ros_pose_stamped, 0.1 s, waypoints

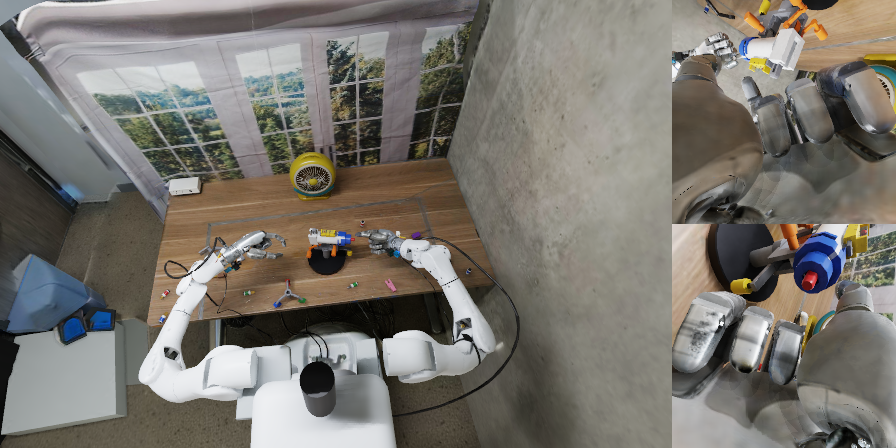R 537 -165 206, 16 97 -17, -49 23 84, 41, tips -40 -140 239, -38 -192 240, -11 -149 138, 8 -150 135, 27 -154 126. L 462 132 264, -21 -84 -51, 96 -27 5, 26, tips -52 149 232, -52 185 233, -27 152 133, -6 155 129, 17 164 122. Camera -182 -35 1406, 55 -3 -84, -7 -100 -1
right_pose: {position: {x: 0.5368, y: -0.1646, z: 0.2060}, orientation: {x: -0.145, y: 0.752, z: 0.603, w: 0.223}}
right_gripper: {position: 0.0409}
right_thumb: {thumb_x: -0.0404, thumb_y: -0.1400, thumb_z: 0.2393}
right_index: {index_x: -0.0380, index_y: -0.1917, index_z: 0.2399}
right_middle: {middle_x: -0.0111, middle_y: -0.1487, middle_z: 0.1380}
right_ring: {ring_x: 0.0084, ring_y: -0.1497, ring_z: 0.1352}
right_little: {little_x: 0.0275, little_y: -0.1544, little_z: 0.1261}
left_pose: {position: {x: 0.4616, y: 0.1324, z: 0.2644}, orientation: {x: 0.697, y: 0.517, z: -0.383, w: 0.317}}
left_gripper: {position: 0.0265}
left_thumb: {thumb_x: -0.0524, thumb_y: 0.1495, thumb_z: 0.2323}
left_index: {index_x: -0.0519, index_y: 0.1845, index_z: 0.2326}
left_middle: {middle_x: -0.0265, middle_y: 0.1518, middle_z: 0.1332}
left_ring: {ring_x: -0.0057, ring_y: 0.1551, ring_z: 0.1290}
left_little: {little_x: 0.0167, little_y: 0.1637, little_z: 0.1219}

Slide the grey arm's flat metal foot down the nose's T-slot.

right_pose: {position: {x: 0.5438, y: -0.1530, z: 0.2141}, orientation: {x: -0.231, y: 0.765, z: 0.545, w: 0.254}}
right_gripper: {position: 0.0435}
right_thumb: {thumb_x: -0.0401, thumb_y: -0.1405, thumb_z: 0.2392}
right_index: {index_x: -0.0377, index_y: -0.1908, index_z: 0.2397}
right_ring: {ring_x: 0.0084, ring_y: -0.1497, ring_z: 0.1353}
left_pose: {position: {x: 0.4834, y: 0.1827, z: 0.2532}, orientation: {x: 0.733, y: 0.557, z: -0.296, w: 0.255}}
left_gripper: {position: 0.0254}
